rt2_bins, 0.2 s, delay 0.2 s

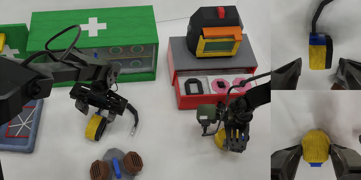R 238 -241 19, 0 0 -100, 96 -28 0, 56. L 306 138 80, -5 14 -99, -42 -90 -11, 61. Camera -104 59 826, 55 -4 -83, -7 -100 0

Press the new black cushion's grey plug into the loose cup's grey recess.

0 128 128 135 128 128 128 201 130 120 134 125 119 131 27
